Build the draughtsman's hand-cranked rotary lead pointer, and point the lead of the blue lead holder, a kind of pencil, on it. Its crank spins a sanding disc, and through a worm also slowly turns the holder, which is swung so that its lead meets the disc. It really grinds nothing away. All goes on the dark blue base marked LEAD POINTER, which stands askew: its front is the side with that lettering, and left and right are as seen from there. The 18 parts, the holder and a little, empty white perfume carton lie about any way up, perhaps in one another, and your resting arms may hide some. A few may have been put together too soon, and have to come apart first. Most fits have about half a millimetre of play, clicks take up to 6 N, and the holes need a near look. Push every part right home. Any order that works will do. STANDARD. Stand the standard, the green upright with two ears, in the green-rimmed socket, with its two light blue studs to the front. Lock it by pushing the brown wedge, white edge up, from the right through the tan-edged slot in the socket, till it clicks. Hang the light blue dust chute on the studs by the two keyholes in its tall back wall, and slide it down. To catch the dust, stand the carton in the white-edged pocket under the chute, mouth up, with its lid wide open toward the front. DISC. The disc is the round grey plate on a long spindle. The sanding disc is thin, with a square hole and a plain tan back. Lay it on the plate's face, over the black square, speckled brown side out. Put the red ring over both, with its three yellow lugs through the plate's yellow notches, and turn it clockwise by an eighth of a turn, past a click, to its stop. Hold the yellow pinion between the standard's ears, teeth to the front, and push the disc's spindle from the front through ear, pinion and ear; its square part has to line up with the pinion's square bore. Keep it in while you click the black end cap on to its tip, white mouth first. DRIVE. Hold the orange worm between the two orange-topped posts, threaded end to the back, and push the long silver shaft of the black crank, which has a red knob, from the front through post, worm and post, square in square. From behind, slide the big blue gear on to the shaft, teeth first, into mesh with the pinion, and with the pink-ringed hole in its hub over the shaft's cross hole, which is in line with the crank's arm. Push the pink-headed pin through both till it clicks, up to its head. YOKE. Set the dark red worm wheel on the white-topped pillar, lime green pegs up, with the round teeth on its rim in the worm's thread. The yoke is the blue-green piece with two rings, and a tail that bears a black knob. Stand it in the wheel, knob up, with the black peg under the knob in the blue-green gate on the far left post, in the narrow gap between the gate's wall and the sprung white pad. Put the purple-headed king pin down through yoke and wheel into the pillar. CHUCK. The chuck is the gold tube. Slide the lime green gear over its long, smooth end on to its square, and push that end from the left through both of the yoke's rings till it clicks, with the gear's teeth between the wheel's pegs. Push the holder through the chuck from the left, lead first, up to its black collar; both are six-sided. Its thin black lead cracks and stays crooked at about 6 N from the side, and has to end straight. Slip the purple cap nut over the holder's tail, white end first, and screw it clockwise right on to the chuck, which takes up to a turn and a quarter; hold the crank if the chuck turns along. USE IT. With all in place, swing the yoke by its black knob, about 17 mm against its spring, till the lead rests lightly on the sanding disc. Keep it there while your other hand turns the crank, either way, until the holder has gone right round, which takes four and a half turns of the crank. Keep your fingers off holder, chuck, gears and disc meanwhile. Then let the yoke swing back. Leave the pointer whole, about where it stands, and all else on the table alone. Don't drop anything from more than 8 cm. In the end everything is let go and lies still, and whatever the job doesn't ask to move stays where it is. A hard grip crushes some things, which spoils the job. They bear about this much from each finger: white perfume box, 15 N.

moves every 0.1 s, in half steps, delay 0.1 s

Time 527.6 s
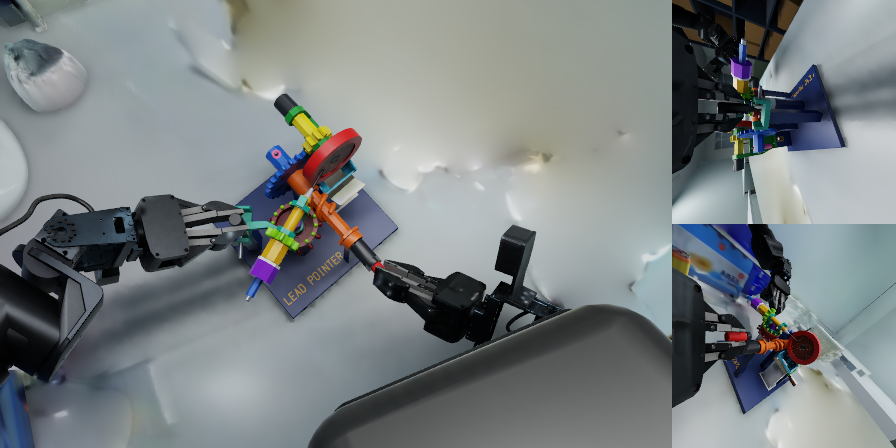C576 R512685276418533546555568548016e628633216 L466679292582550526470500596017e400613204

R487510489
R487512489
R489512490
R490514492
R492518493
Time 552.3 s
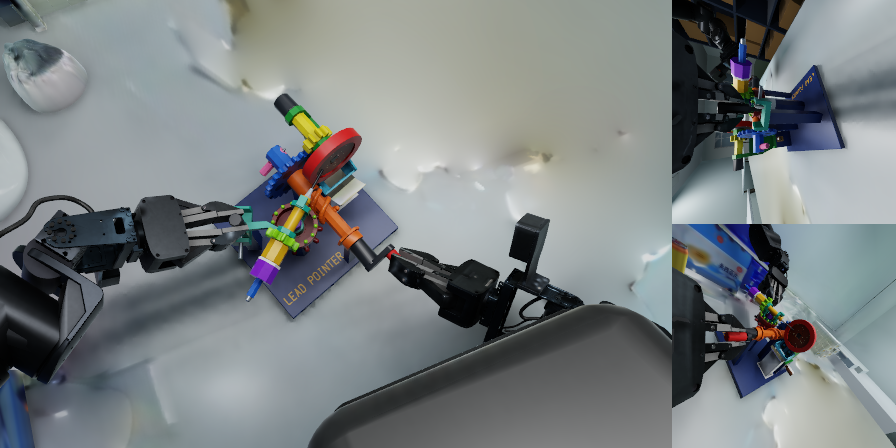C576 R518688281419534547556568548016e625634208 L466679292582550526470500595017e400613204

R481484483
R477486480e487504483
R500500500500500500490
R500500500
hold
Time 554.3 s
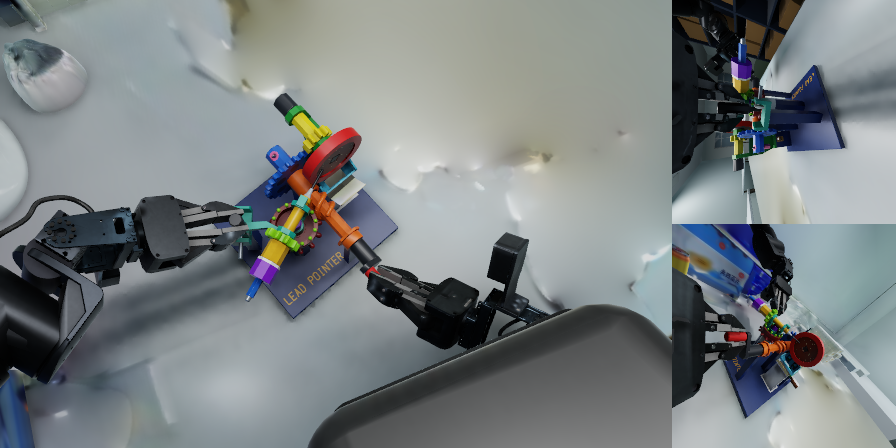C576 R510686274418533547555568548016e621636204 L466679292582550526470500595017e400613204

R491514489
R492516491
R491520490
R494518492
R496518494
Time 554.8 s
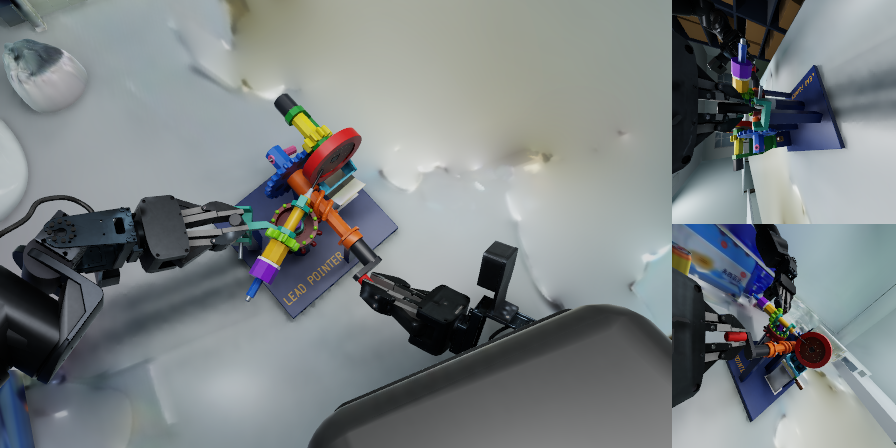C576 R508690272418533547555569548016e618637203 L466679292582550526470500595017e400613204

R498520495
R499522496
R501518498
R503520499
R506522502
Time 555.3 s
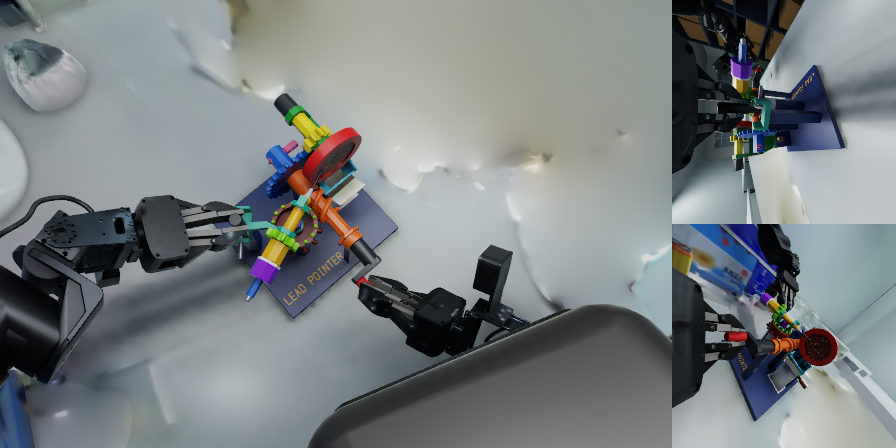C576 R508693272418533546554569548016e617638203 L466679292582550526470500595017e400613204

R508522503
R506520502
R509518505
R512518508
R516518510
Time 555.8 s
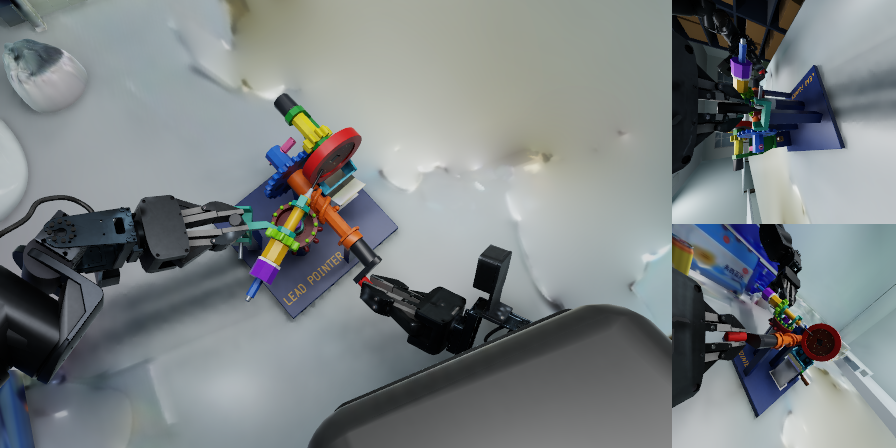C576 R509697273417532546554569548016e616639203 L466679292582550526470500595017e400613204

R514516509
R517514512e499500497
R521512513
R522510516
R519508513
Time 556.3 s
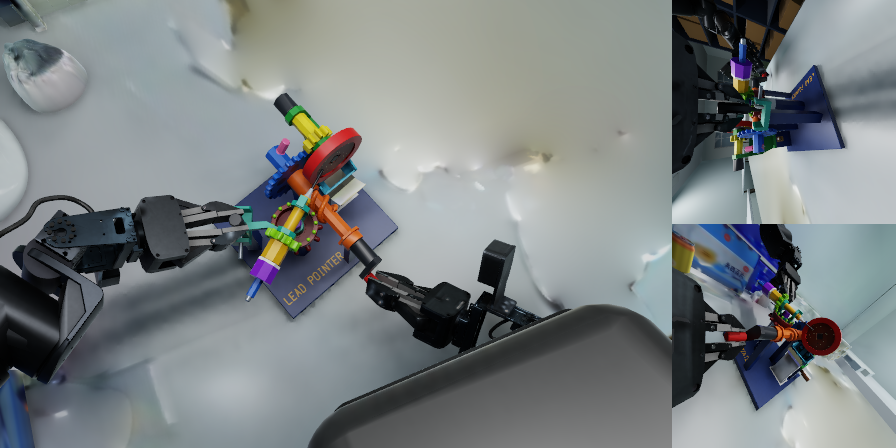C576 R511699275417533546554569548016e616639204 L466679292582550526470500595017e400613204

R520504515
R520500515
R500500500
R500500500
hold
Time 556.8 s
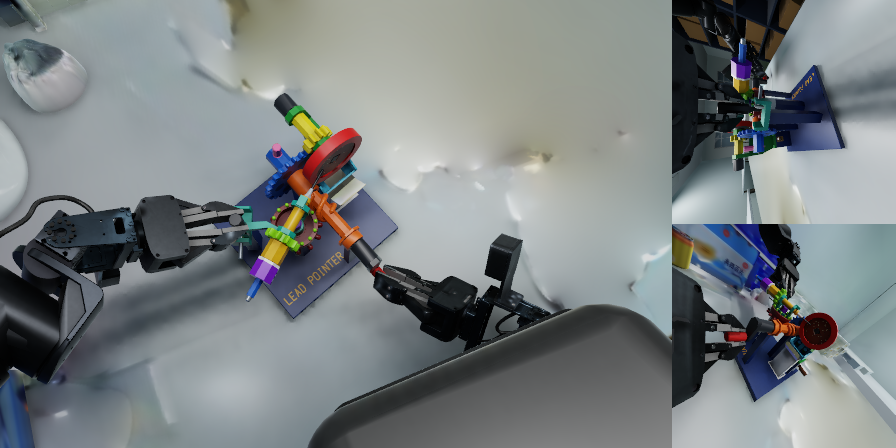C576 R513700277418533546555568548016e617639204 L466679292582550526470500595017e400613204

R503500503
hold
hold
R509498505
R515496511
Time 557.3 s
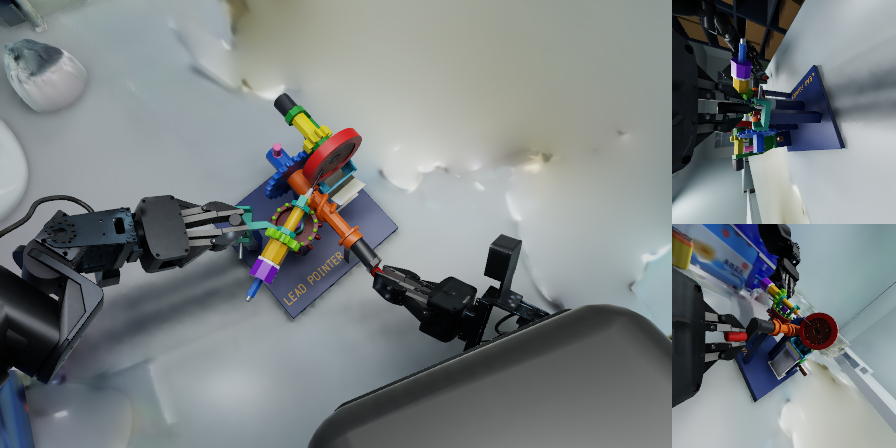C576 R514700277418533546555569548016e617639205 L466679292582550526470500595017e400613204

R517496512
R516492514
R517490512
R515488511
R513486511
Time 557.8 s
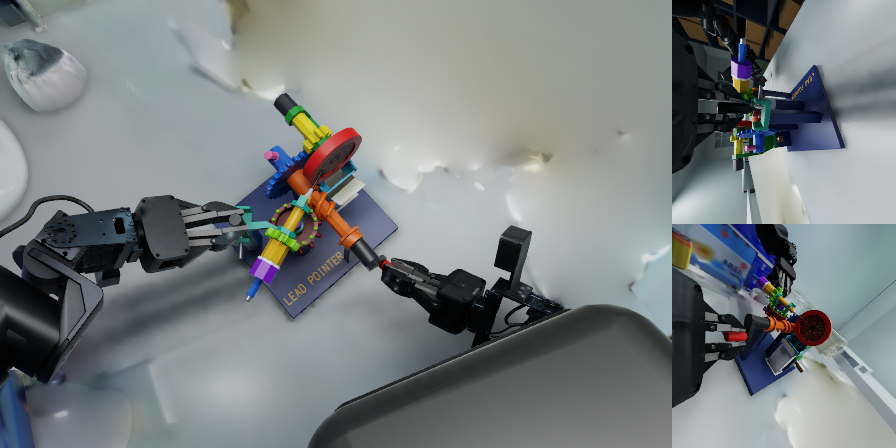C576 R517699280418533546555569548016e619638206 L466679292582550526470500595017e400613204

R512484508
R510484508
R509482505
R507478504
R505480504
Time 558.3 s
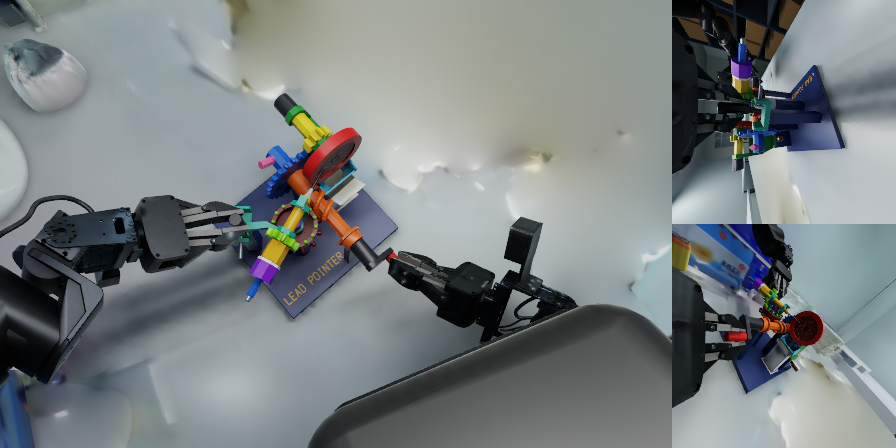C576 R519695282418533546555569548016e621636207 L466679292582550526470500595017e400613204

R502480501
R500478500
R499478497
R497478497
R494478494
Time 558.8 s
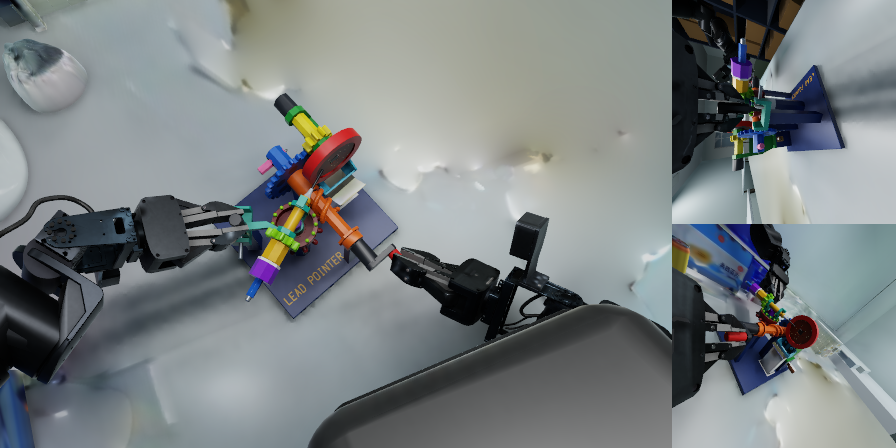C576 R519691282418534546555568548016e623635207 L466679292582550526470500595017e400613204

R494478494
R491480490
R489482488
R487484487
R484486486
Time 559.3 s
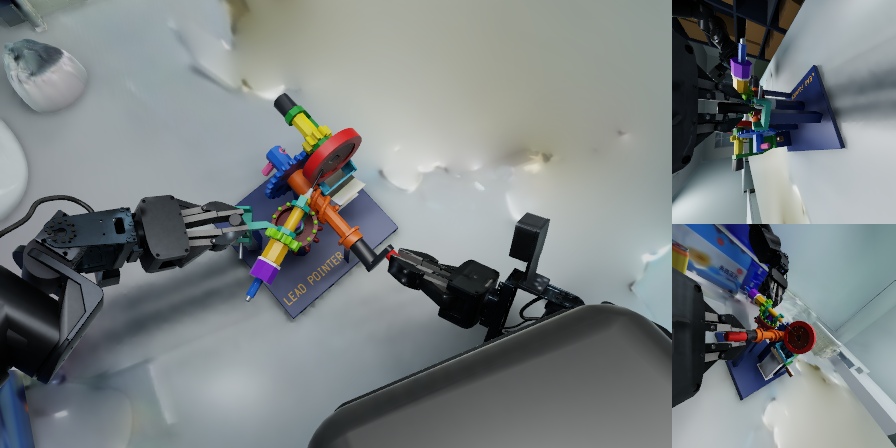C576 R518687280418534547556568548016e624634206 L466679292582550526470500595017e400613204

R482486483
R481488483
R481492481e487504483
R479496480e485506482
R481498481
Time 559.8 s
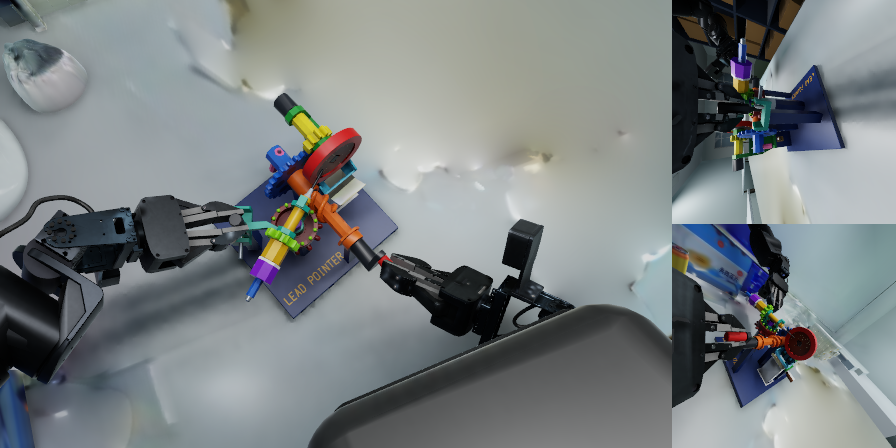C576 R514685278418533547555568548016e622634204 L466679292582550526470500595017e400613204

R482504483
R482508483
R484508484
R486512487
R487514487
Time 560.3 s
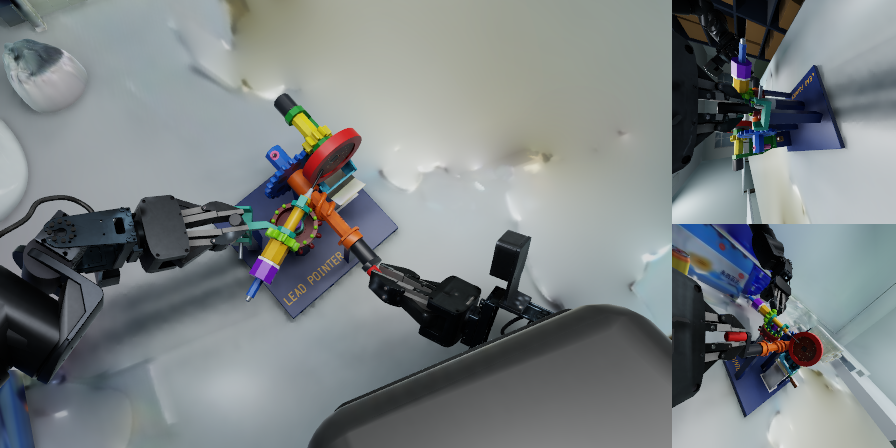C576 R510686274418533546555568548016e619636202 L466679292582550526470500595017e400613204

R489516488
R491518490
R492522491
R494520492
R498522495
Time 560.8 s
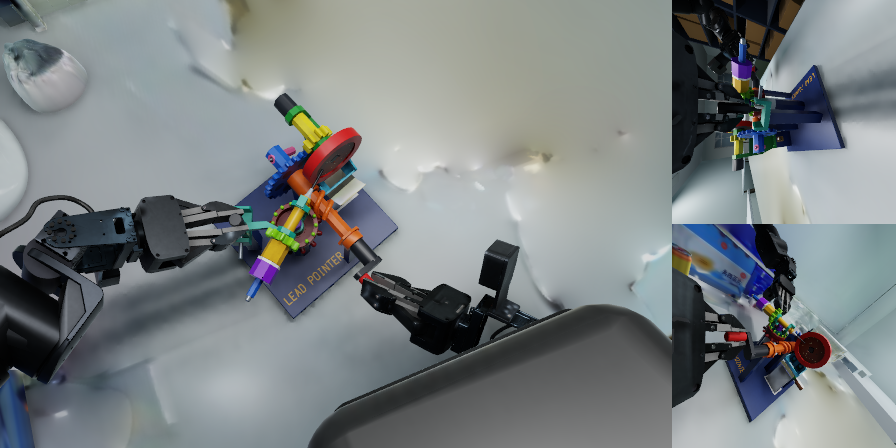C576 R508689273418533546554569548016e617637201 L466679292582550526470500595017e400613204

R499524497
R501524498
R502524501
R506524502
R507524504
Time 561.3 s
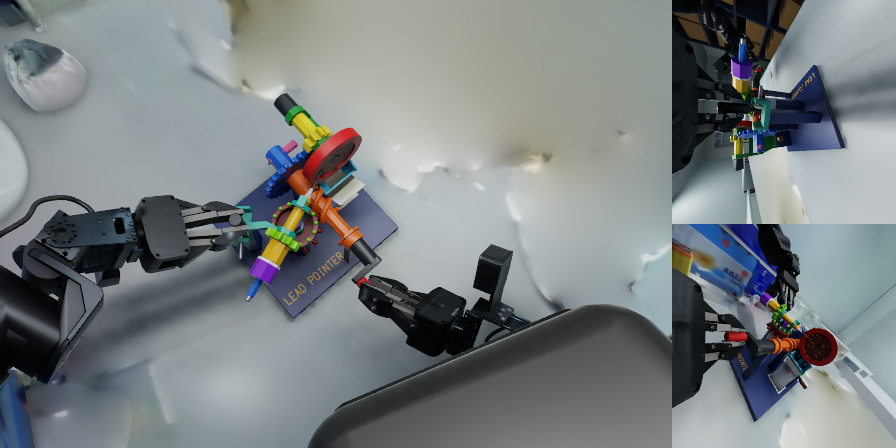C576 R508694272417532546554569548016e615638201 L466679292582550526470500595017e400613204

R509522505
R512522508
R514520509
R517518512
R519516513
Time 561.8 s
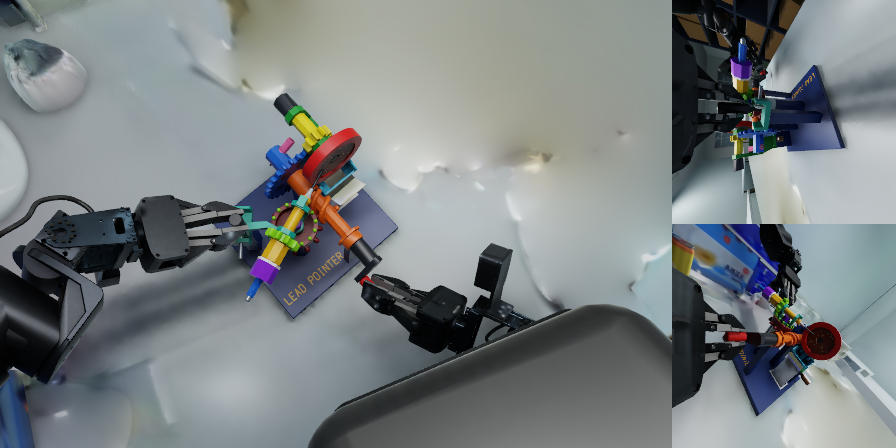C576 R509697273417532546554569548016e615639202 L466679292582550526470500595017e400613204

R520516515
R521512518e500500500
R523508518e501498498
R521506518
R520500515
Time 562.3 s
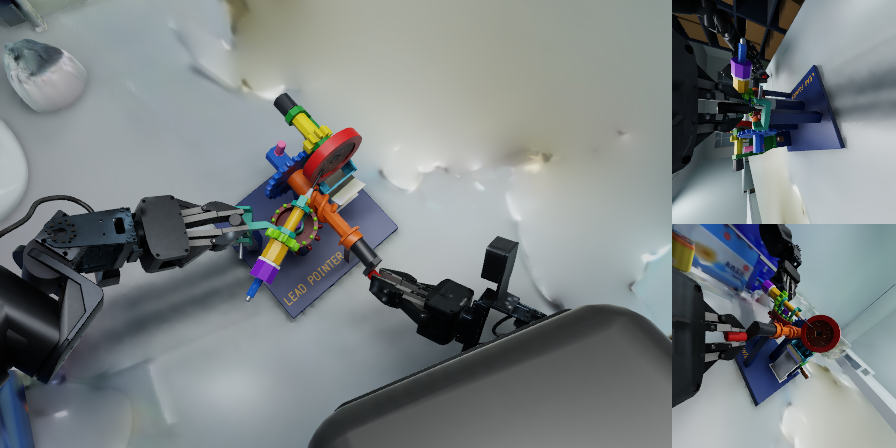C576 R513700277417533545554569548016e615639203 L466679292582550526470500595017e400613204

R520498515
R522496516
R518492515
R516488514
R515488511
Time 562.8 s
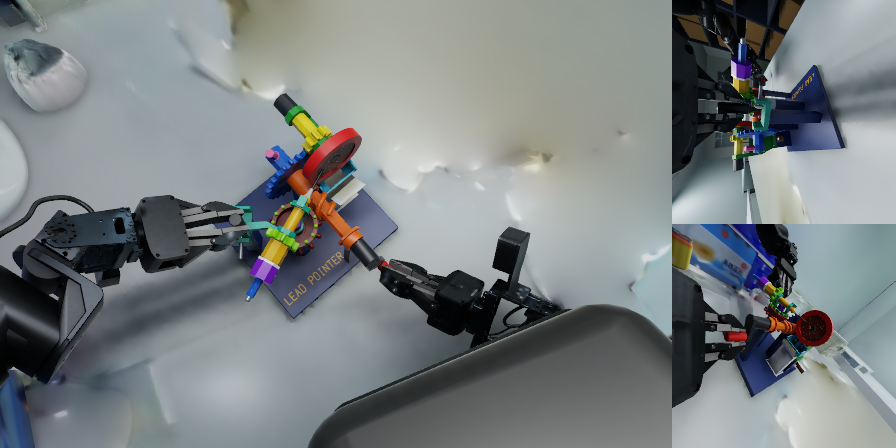C576 R516699279418533546554569548016e617639204 L466679292582550526470500595017e400613204

R513484511
R512482508
R510482508
R507480504
R505478504
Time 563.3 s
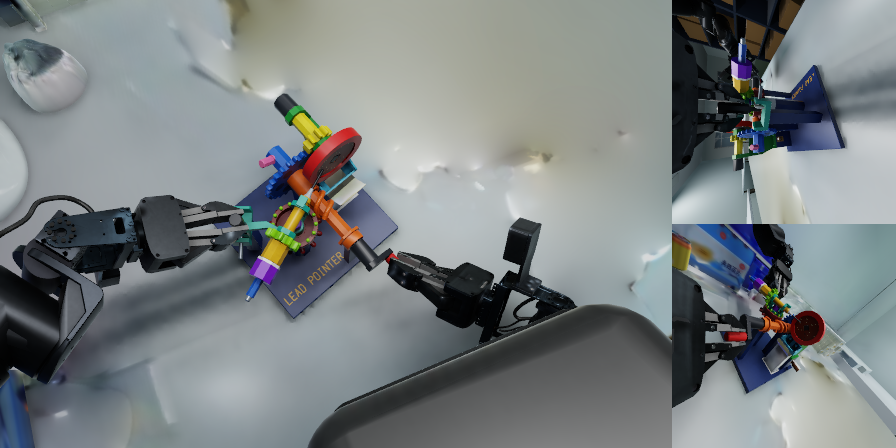C576 R519696281418534546555569548016e619637204 L466679292582550526470500595017e400613204

R505478504
R502478501
R499478497
R499478497
R496478494
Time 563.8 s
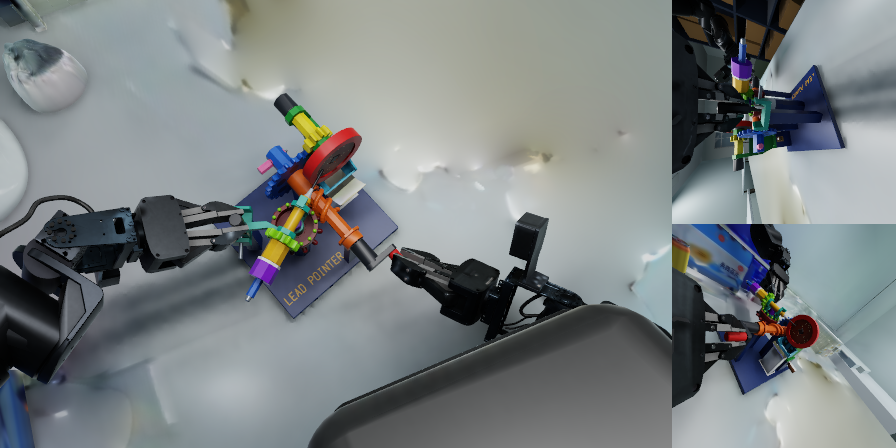C576 R519691282418534546555568548016e621635204 L466679292582550526470500595017e400613204

R492478493
R492480491
R489482490
R487482487
R486484487
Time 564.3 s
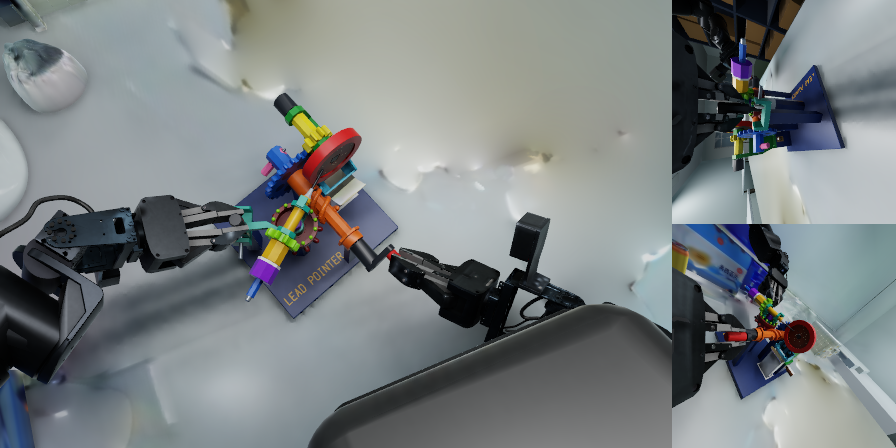C576 R518688281418534547556568548016e622634203 L466679292582550526470500595017e400613204

R489488490
R492492491
R494494494e492502491
R494494494e492502491
R496496494
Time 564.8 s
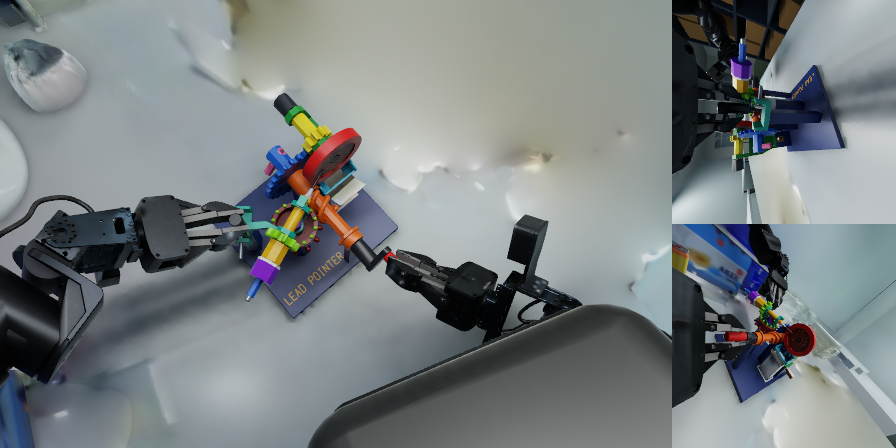C576 R517686280418534547555568548016e621634202 L466679292582550526470500595017e400613204

R496496494
R497496497
R497496497
R497498497
hold
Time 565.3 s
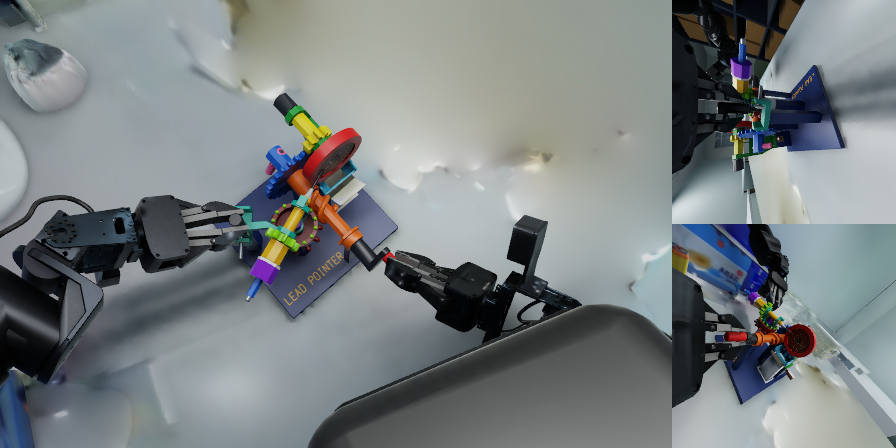C576 R517686280418534546555568548016e621634202 L466679292582550526470500595017e400613204

hold
hold
hold
hold
R494498494
R489494490
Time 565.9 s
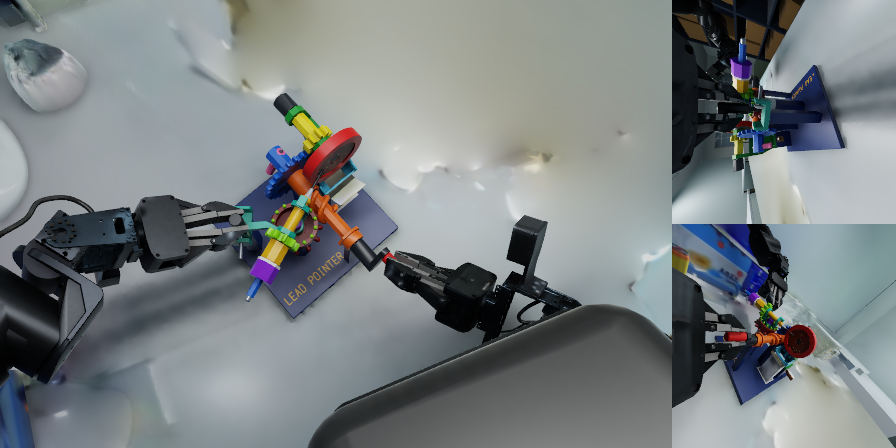C576 R516686279418533546555569548016e621634202 L466679292582550526470500595017e400613204

R491496490
R491498490
R487500489
R486500487
R486504487
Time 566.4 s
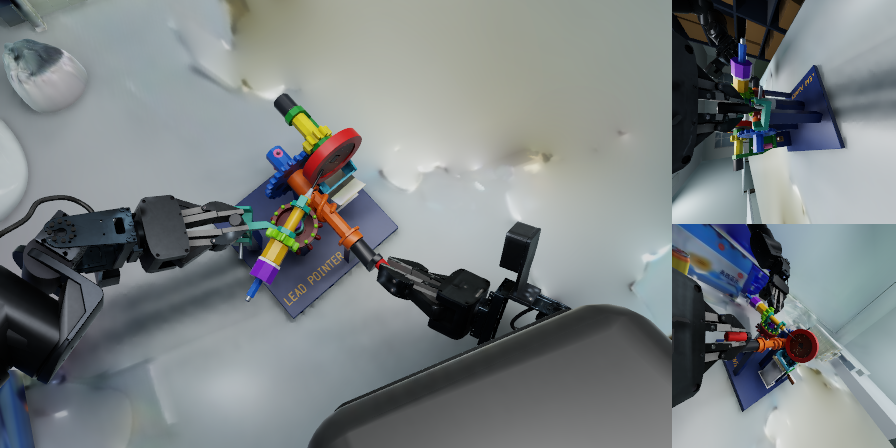C576 R513685277418533546555569548016e620635200 L466679292582550526470500595017e400613204

R486508487
R486510487
R487512489
R489516490
R491516490
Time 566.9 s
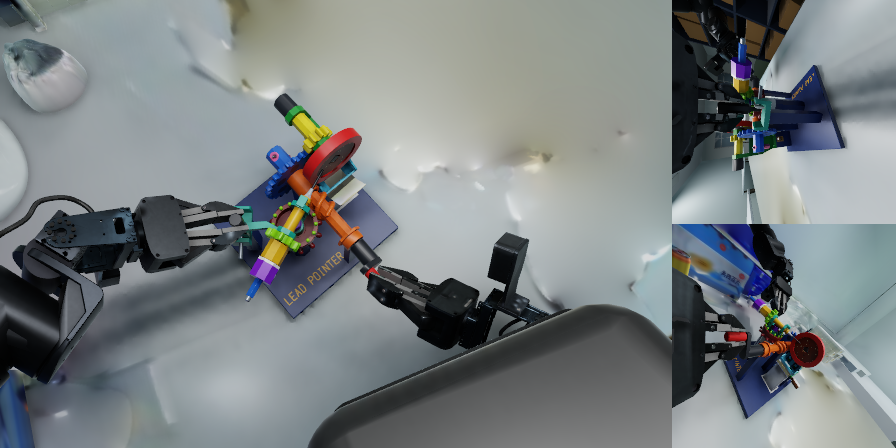C576 R510686274418533546555569548016e618636199 L466679292582550526470500595017e400613204

R492518493
R492522493
R494522494
R497524497
R499526497
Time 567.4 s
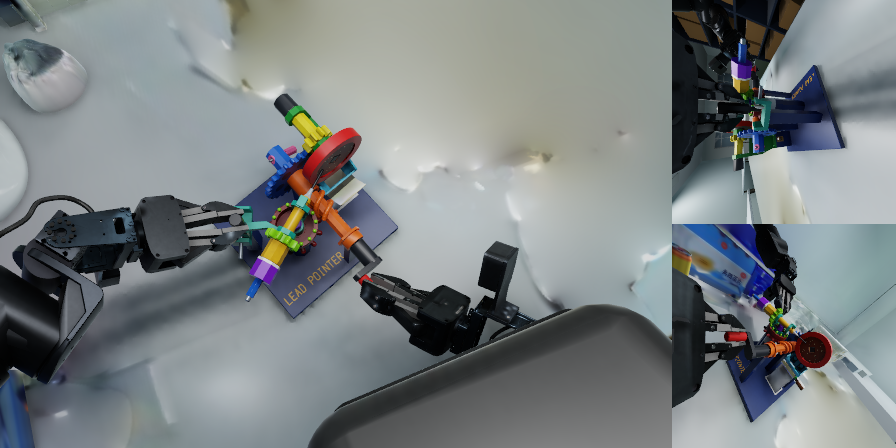C576 R508690272417532546554569548016e615637198 L466679292582550526470500595017e400613204

R500526500
R504526501
R505528504
R507528504
R510526508
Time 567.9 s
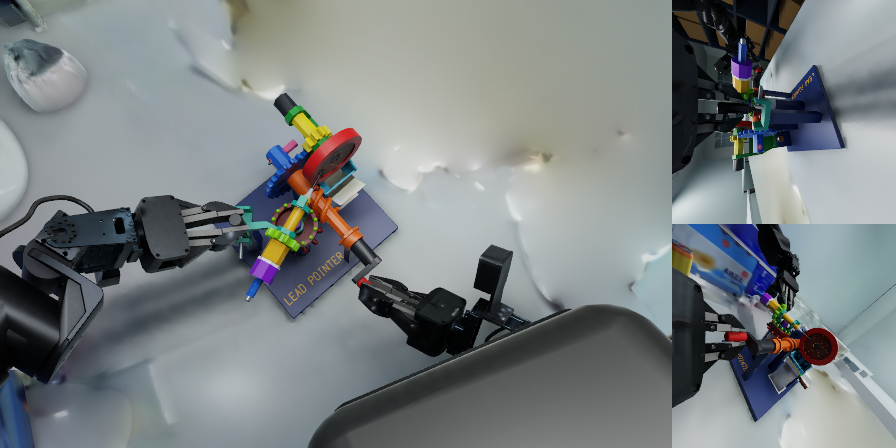C576 R508694272417532546553569548016e614638199 L466679292582550526470500595017e400613204

R513526511
R515526511
R518524515
R522522516
R523522518
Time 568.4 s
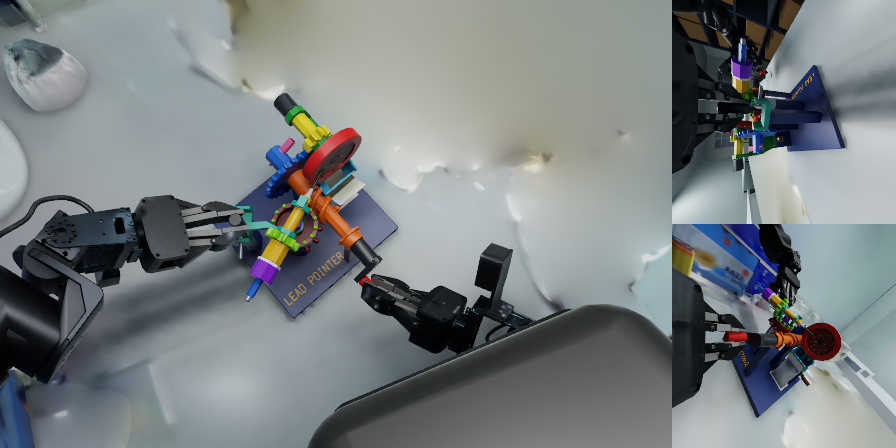C576 R509697273417532545553570548016e613639200 L466679292582550526470500595017e400613204

R526518522
R530516523
R530512525
R527508526
R526500524
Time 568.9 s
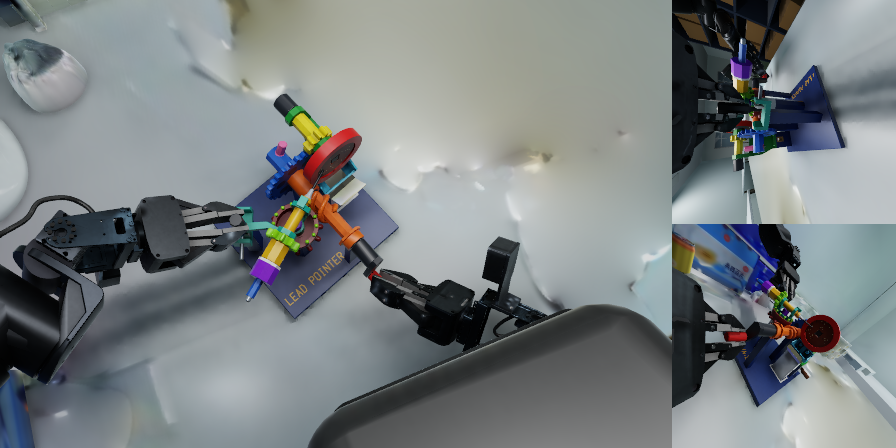C576 R513700276417533545554570548016e614639201 L466679292582550526470501595017e400613204

R523498520
R521492520
R518488517
R518488517
R513484513
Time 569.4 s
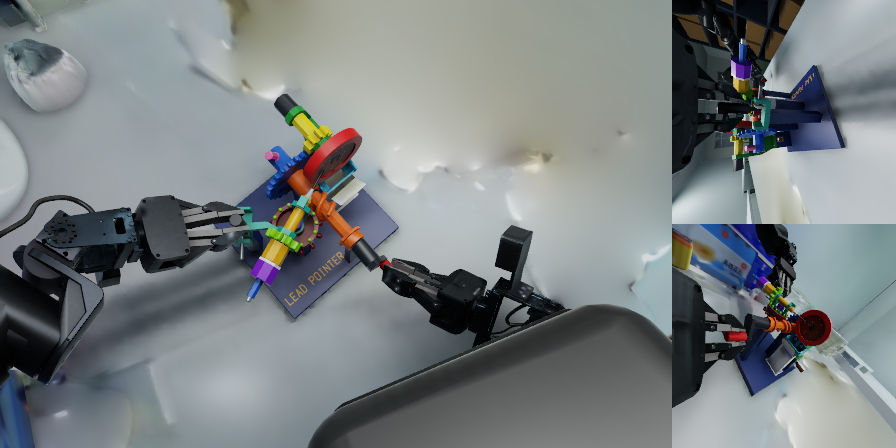C576 R517699280418534546555569548016e617638203 L466679292582550526470501595017e400613204

R511482510
R509482510
R506480506
R504478506
R503480503
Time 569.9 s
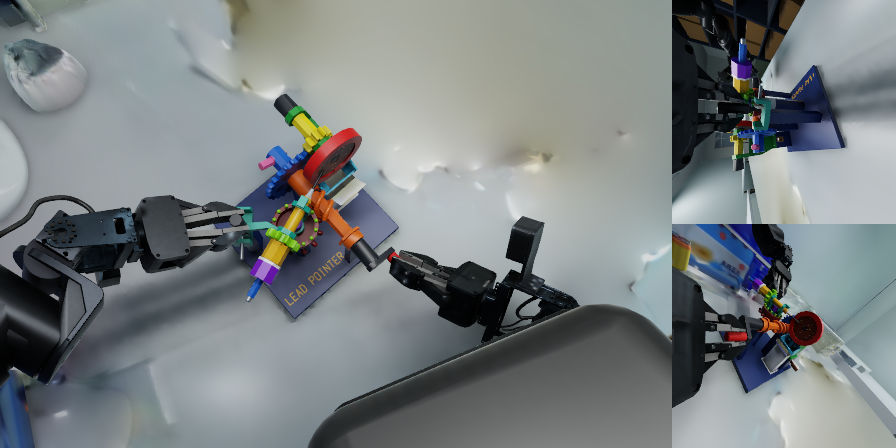C576 R519695282418534546555569548016e619637204 L466679292582550526470500595017e400613204

R499480502
R498480499
R496480499
R493480496
R492480493
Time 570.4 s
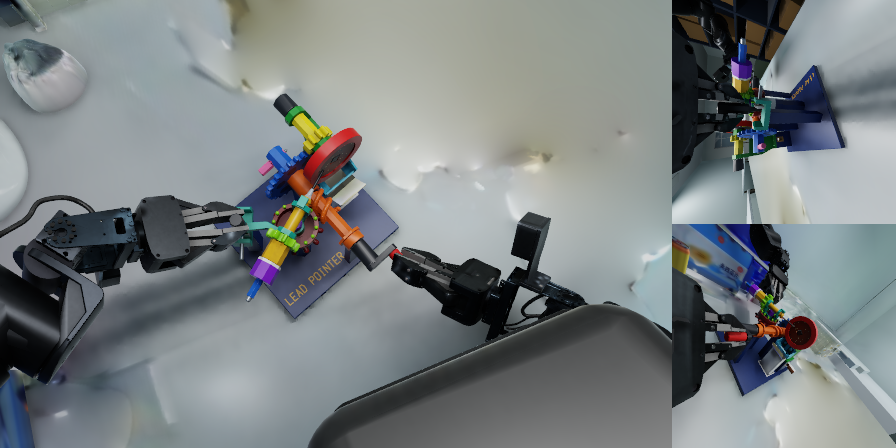C576 R519690282418533546555568548016e621635203 L466679292582550526470500595017e400613204

R492484493
R490488492
R491490490
R491492490
R489494490
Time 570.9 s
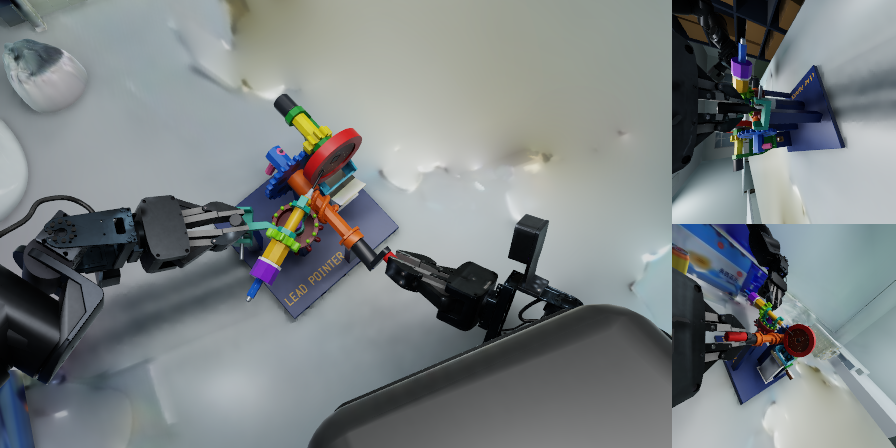C576 R517686280418533546554569548016e621634202 L466679292582550526470500595017e400613204

R487496489e488504485
R487498489e486504485
R489500490
R489504490
R489504490
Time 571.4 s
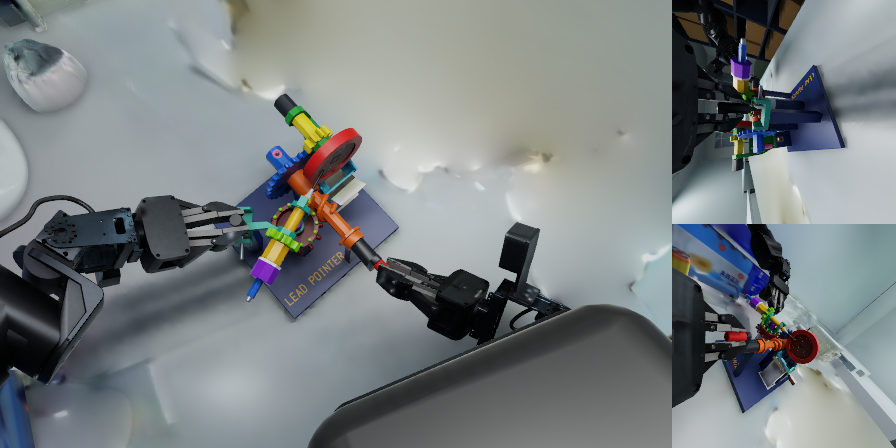C576 R513685276417533546554569548016e619635199 L466679292582550526470500595017e400613204

R489508490
R487510489
R488510492
R490512492
R490516492
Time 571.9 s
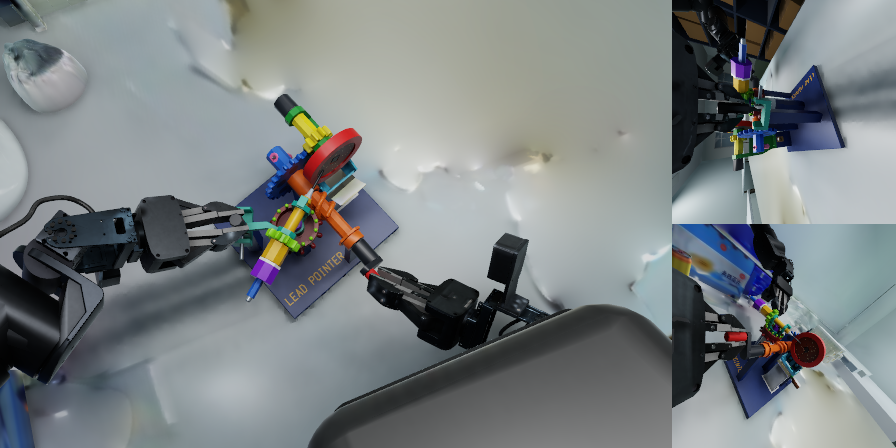C576 R510687274418533546555569548016e617636198 L466679292582550526470500595017e400613204

R490516492
R491518495
R493520496
R495520496
R498520499
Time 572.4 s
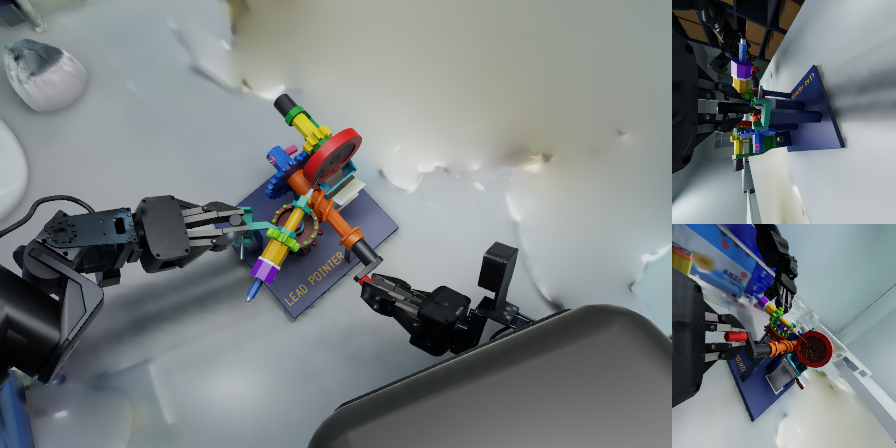C576 R508691272418533546555569548016e614637198 L466679292582550526470500595017e400613204

R499522502
R499522502
R499516502
R501514503
R503514503
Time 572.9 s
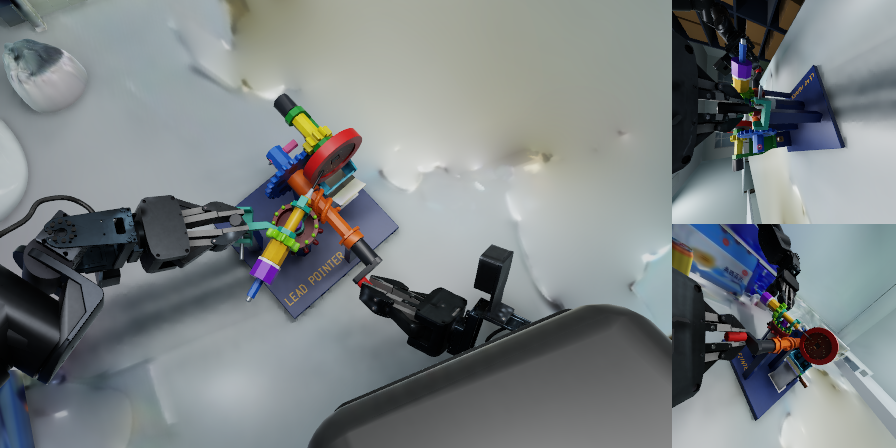C576 R508694272418533546554569548016e613638198 L466679292582550526470500595017e400613204

R505514504
R505514504
R506516506
R505514504e504504512
R505510504e507502511
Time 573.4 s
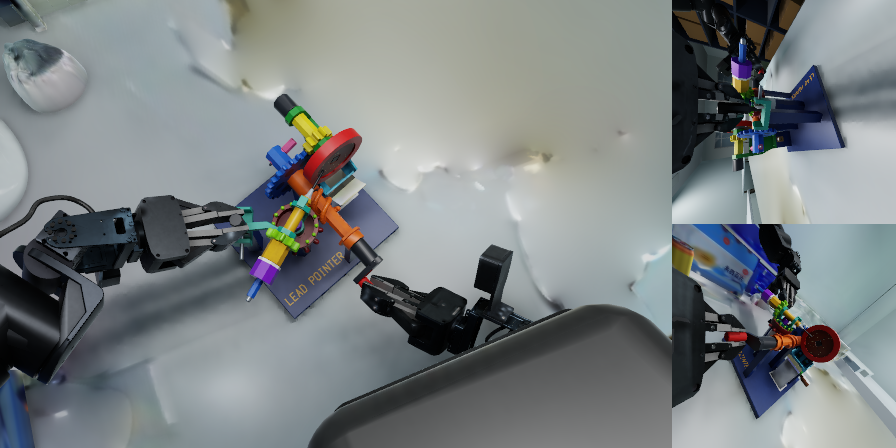C576 R509696273417532546554569548016e613639198 L466679292582550526470500595017e400613204

R503508503
R503508503
R503508503
R503508503
R503508503
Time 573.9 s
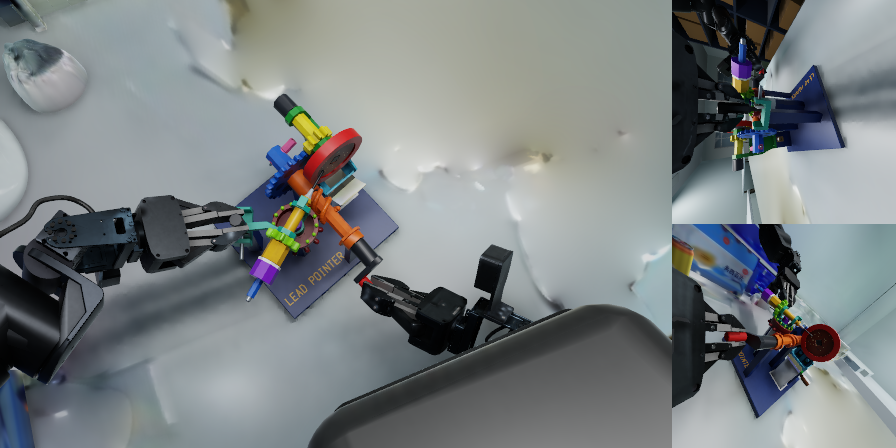C576 R509696273417532546554569548016e613639199 L466679292582550526470500595017e400613204

R503506503
R503506503
R503506503
R503506503 L499500504500506500490
R503506503 L499500508500512500490
R503506503 L499500510500516500490
R503506503 L501500511501516498490
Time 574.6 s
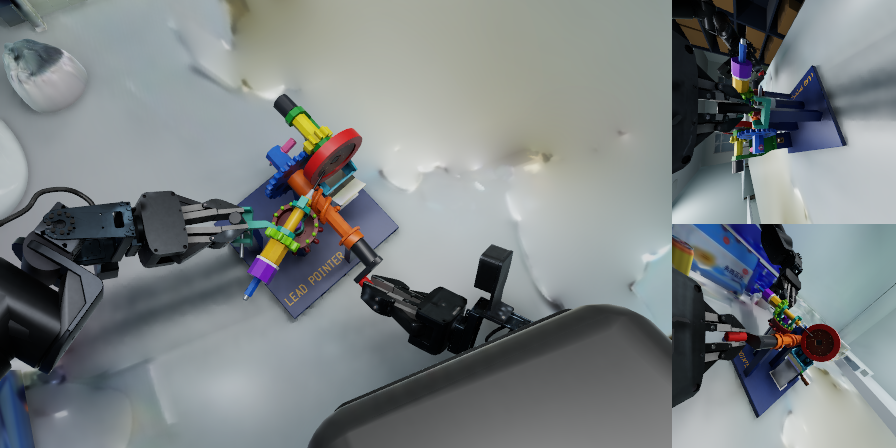C576 R509696273417532546554569548016e613639199 L466679293584550521475501597017e401614206

R503506503 L501500511501516498490
R503506503 L501500511502516501490
R503506503 L501500511502516501490
R503506503 L501500511501516498490
R503506503 L501500511501516498490
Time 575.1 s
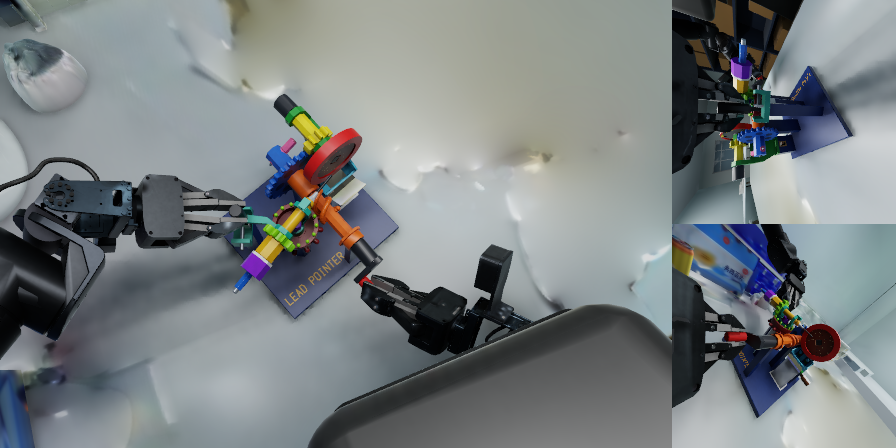C576 R509696273417532546554569548016e613639199 L466679295586549510489500599017e404616214

R503506503 L501500511500516500490
R503506503 L501500509500508500490
R503506503 L501500504
R503506503
R503506503
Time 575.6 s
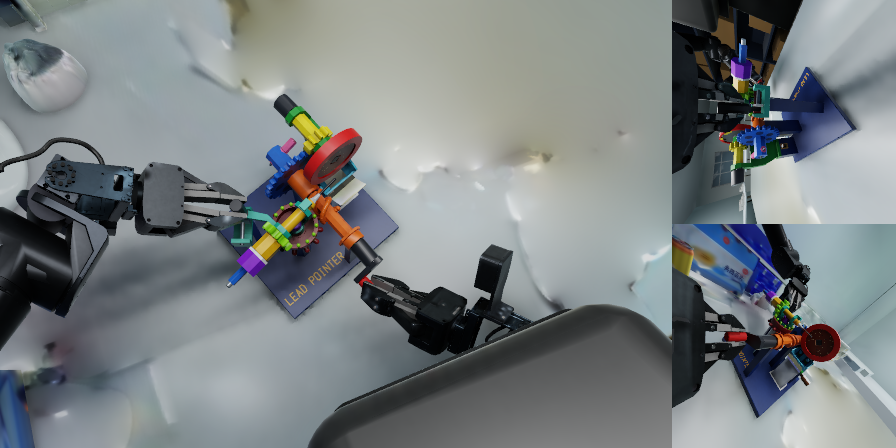C576 R509696273417532546554569548016e613639199 L466679297587549502497500600017e407618219

R503506503
R503506503
R503506503
R503506503
R502504501500500500525 L500500500500500500523
R502500501499500502525 L500500500500500500523
R504502501500500500520 L500500500500500500519
R506504506501502498506 L500500500500500500506
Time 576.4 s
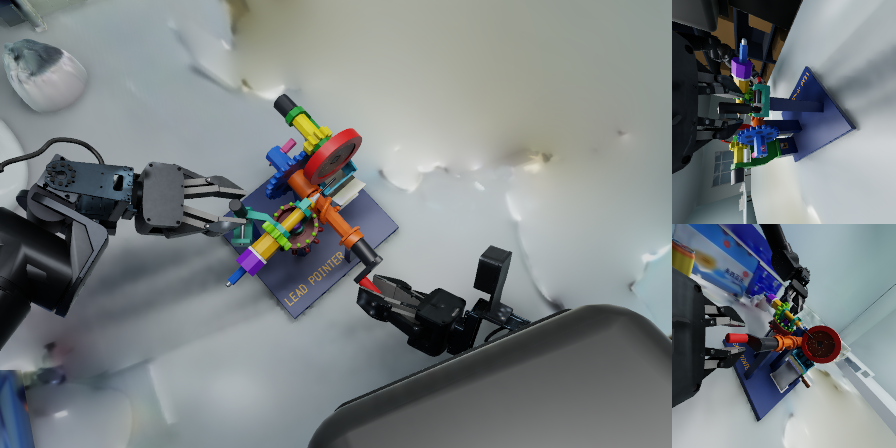C576 R508696272416531545552570548036e614638199 L466679297587549503497500600036e407618219

R522498497 L484490499
R537492489 L468482500
R543494485 L460478501
R538496488 L464480500
R533498490 L470484500
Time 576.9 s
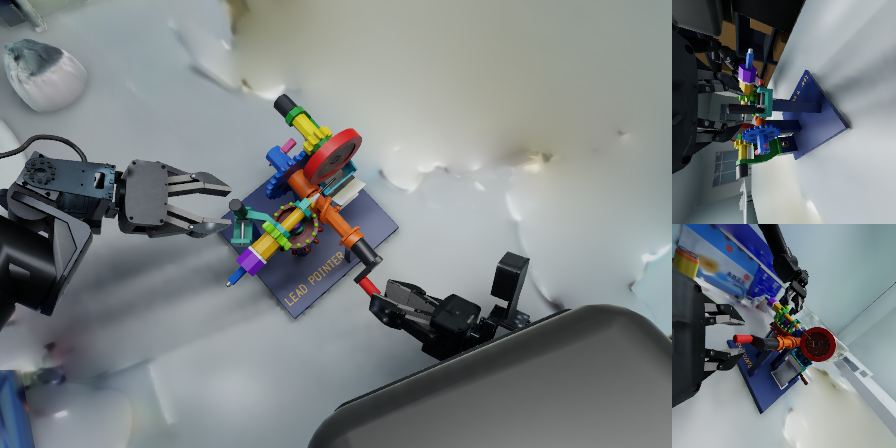C576 R513693269416531545552571548040e617635197 L461676297587549502497500600039e406616218

R522502497 L482490502
R520502498 L487492502
R519500500 L485492499
R519502500 L483492501
R517502499 L485492501
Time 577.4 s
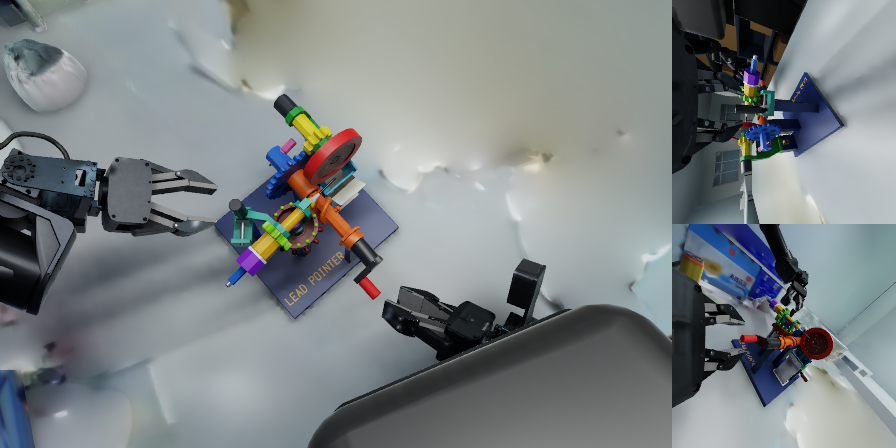C576 R517692267417531545552571548040e620631196 L457674297587549502497500600039e405615217

R517500499 L487492500
R517500499 L485492499
R516500501 L485492499
R514502503 L489494501
R511504506 L493496502
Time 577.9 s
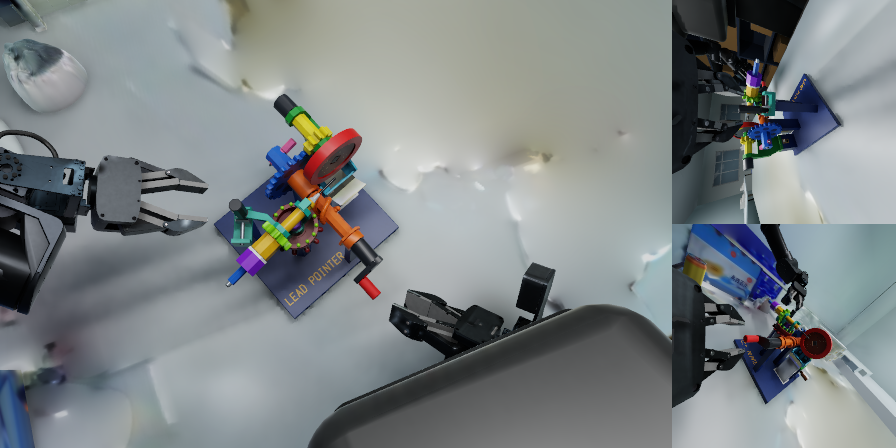C576 R519691266417531545552571548040e622629195 L455673297587549502497500600039e405614217

R509504505 L496496501
R508504507 L497498501
R508504507 L498498499
R508504507
R505504504
